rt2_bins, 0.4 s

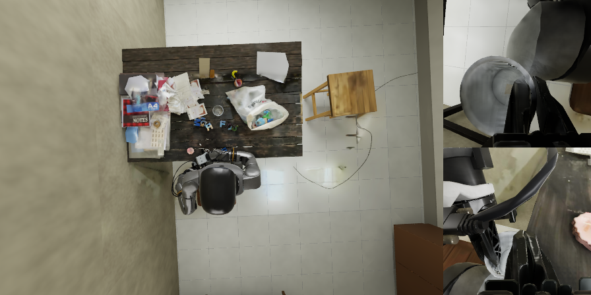R 54 173 8, -28 84 -46, 95 32 1, 0. L 12 163 -64, 38 -44 -82, -93 -18 -33, 7. Camera 147 -4 849, 0 0 -100, -1 -100 0

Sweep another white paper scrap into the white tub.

0 174 81 145 116 122 192 255 128 128 128 128 128 128 255
